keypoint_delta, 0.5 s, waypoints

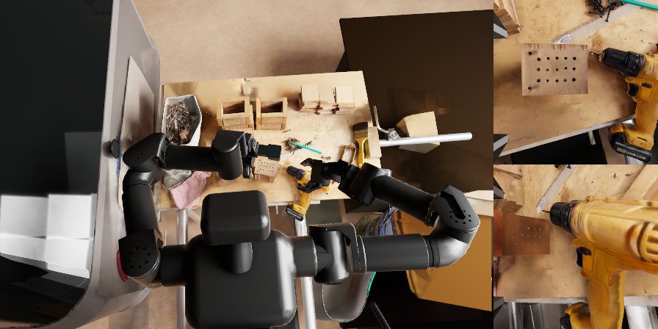R 197 1130 306, -63 77 12, -19 0 -98, 88. L 12 1092 342, 21 98 -5, -19 -1 -98, 88. Camera 1258, -1 95 30, 100 1 0

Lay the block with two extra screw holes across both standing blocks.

R500500500501500505499500496 L500497501501501507499500498
